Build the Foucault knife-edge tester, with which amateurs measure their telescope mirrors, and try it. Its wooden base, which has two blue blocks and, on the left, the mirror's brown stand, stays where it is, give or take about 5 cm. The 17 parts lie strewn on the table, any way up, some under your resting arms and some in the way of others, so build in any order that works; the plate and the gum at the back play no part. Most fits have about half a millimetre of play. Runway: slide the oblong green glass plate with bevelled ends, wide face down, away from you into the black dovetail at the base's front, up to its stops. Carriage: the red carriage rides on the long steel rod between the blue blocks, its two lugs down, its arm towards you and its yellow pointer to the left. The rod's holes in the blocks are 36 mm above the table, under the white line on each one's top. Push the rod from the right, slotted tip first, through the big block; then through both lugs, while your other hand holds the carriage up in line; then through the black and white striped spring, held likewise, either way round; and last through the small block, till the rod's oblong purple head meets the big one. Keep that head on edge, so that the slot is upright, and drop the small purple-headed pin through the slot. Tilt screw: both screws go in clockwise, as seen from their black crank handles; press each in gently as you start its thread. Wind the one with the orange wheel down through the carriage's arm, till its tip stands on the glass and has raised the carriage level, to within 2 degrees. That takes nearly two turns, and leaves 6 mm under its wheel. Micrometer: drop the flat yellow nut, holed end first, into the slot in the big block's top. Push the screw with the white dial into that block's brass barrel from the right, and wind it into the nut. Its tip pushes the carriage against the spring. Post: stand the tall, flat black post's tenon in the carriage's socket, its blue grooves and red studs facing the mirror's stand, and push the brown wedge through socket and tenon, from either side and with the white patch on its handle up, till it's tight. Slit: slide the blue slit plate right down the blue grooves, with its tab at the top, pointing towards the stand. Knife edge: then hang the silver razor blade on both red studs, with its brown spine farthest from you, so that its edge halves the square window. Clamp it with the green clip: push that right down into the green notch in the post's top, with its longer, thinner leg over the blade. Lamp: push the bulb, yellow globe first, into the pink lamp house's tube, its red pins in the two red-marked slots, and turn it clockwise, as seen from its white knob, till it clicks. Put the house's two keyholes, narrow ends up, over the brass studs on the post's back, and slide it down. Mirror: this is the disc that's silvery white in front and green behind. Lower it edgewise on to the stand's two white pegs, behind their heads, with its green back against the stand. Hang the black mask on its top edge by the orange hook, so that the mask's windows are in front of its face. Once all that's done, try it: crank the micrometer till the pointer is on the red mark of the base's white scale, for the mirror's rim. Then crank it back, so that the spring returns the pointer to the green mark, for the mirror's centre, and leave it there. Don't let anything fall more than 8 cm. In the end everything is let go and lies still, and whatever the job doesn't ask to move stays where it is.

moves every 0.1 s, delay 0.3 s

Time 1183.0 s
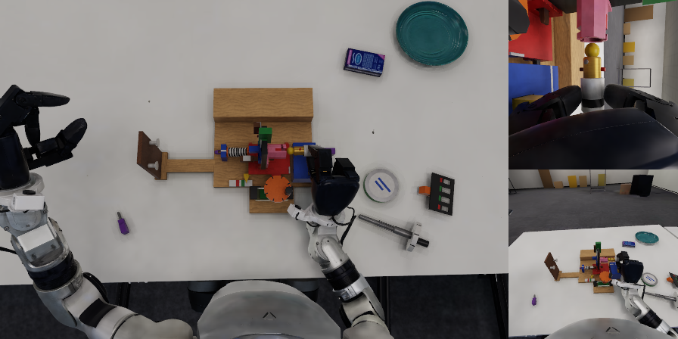C577 R530675297467529590501405531021e553684221 L442608293581515557483413547029e429652230

R501498499
R502498499
R502499499
hold
R501498500
R501498500
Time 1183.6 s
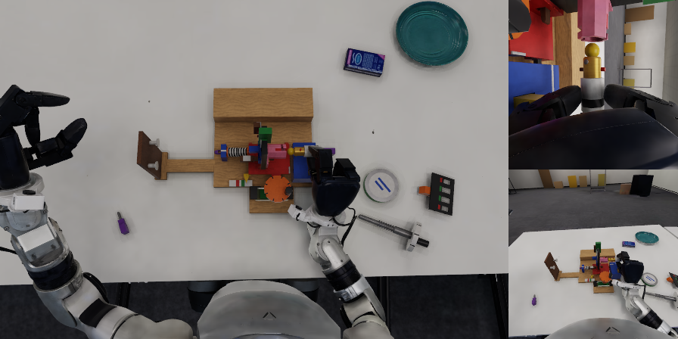C577 R530675297467529590501405531021e553684220 L442608293581515557483413547029e429652230

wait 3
R499498498
R498497497
R498497498
R497497499
R497498499
